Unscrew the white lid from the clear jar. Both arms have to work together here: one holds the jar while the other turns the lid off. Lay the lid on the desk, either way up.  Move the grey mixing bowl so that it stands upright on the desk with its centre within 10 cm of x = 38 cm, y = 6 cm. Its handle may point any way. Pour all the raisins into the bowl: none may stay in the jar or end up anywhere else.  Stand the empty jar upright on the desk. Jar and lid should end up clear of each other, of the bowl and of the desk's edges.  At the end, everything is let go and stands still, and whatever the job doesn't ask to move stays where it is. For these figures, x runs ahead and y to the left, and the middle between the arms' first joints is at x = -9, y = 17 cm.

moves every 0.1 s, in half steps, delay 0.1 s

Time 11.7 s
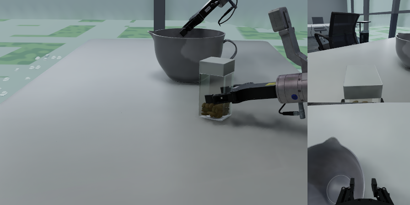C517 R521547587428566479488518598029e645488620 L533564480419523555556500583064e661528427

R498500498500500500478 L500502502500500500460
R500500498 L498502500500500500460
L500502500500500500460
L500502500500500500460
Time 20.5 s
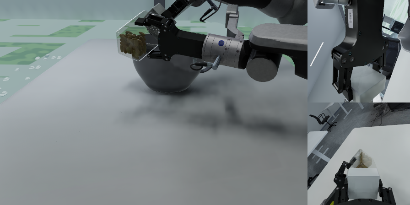C517 R503528490442536427446551567057e602523586 L493532483407488536504591542057e624536423

R504498506561462574490e477448548
R504498504552468563490
R504498502543472553490
R504498502530480536490
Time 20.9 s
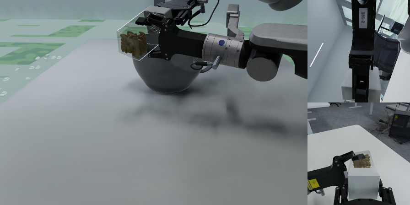C517 R503528491442536427419488558057e598513595 L493531483408488537504591542057e624536423

R506496504519488523490
R510494507509494511490
R513494509
R508496505
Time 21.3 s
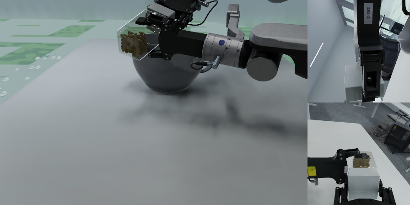C517 R504527492442537427419469549057e597509599 L493531484408488537504591542057e624536423

R506498502
R504498500
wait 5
R511494511
R521488523
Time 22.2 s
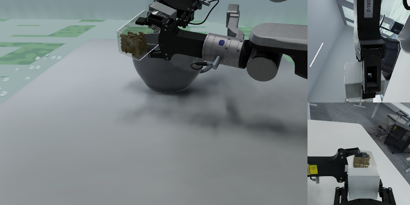C517 R505527493442537427419469549057e597509599 L493531483408488536504591542057e624536423

R538478556502500498490 L499488512498504500490
R547472583504502496490 L499476524494508500490
R529482616513506489490 L500456558486518505490
R518496629519506485490 L499446588478528507490
